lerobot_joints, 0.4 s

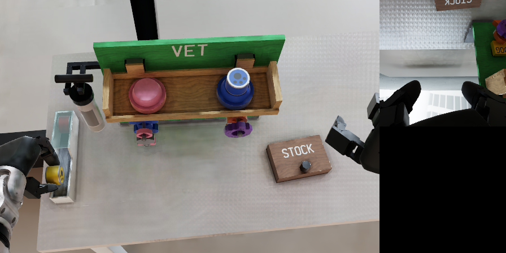R joints -44 -105 68 -11 -61 2 -60, 297 -228 232, 79 -1 -61, 1 100 0, 55, tips -14 49 130, -16 114 128, -47 42 59. L joints -46 67 -75 36 -23 -3 4, 321 292 57, -9 -36 -93, 99 0 -10, 35, tips 8 62 125, 9 105 132, 45 42 55. Camera 51 56 776, 43 -4 -90, -10 -100 0
{"right_j1.pos": -43.6, "right_j2.pos": -105.1, "right_j3.pos": 67.8, "right_j4.pos": -11.0, "right_j5.pos": -61.0, "right_j6.pos": 1.6, "right_j7.pos": -59.8, "right_grip.pos": 58, "right_thumb_x.pos": -14.2, "right_thumb_y.pos": 49.4, "right_thumb_z.pos": 129.9, "right_index_x.pos": -16.0, "right_index_y.pos": 114.1, "right_index_z.pos": 127.6, "right_middle_x.pos": -47.5, "right_middle_y.pos": 42.1, "right_middle_z.pos": 59.1, "left_j1.pos": -46.1, "left_j2.pos": 66.9, "left_j3.pos": -74.6, "left_j4.pos": 35.9, "left_j5.pos": -22.5, "left_j6.pos": -3.4, "left_j7.pos": 3.7, "left_grip.pos": 37, "left_thumb_x.pos": 7.9, "left_thumb_y.pos": 61.8, "left_thumb_z.pos": 125.2, "left_index_x.pos": 8.9, "left_index_y.pos": 105.5, "left_index_z.pos": 132.1, "left_middle_x.pos": 45.1, "left_middle_y.pos": 41.8, "left_middle_z.pos": 55.5}

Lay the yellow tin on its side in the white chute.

{"right_j1.pos": -43.6, "right_j2.pos": -105.1, "right_j3.pos": 67.8, "right_j4.pos": -11.0, "right_j5.pos": -61.0, "right_j6.pos": 1.6, "right_j7.pos": -59.8, "right_grip.pos": 63, "right_thumb_x.pos": -14.2, "right_thumb_y.pos": 49.4, "right_thumb_z.pos": 129.9, "right_index_x.pos": -15.9, "right_index_y.pos": 113.6, "right_index_z.pos": 127.6, "right_middle_x.pos": -47.5, "right_middle_y.pos": 42.1, "right_middle_z.pos": 59.1, "left_j1.pos": -47.3, "left_j2.pos": 68.9, "left_j3.pos": -74.8, "left_j4.pos": 30.0, "left_j5.pos": -22.3, "left_j6.pos": 0.0, "left_j7.pos": 2.9, "left_grip.pos": 14, "left_thumb_x.pos": 7.9, "left_thumb_y.pos": 61.8, "left_thumb_z.pos": 125.2, "left_index_x.pos": 8.9, "left_index_y.pos": 105.6, "left_index_z.pos": 132.2, "left_middle_x.pos": 45.1, "left_middle_y.pos": 41.8, "left_middle_z.pos": 55.5}
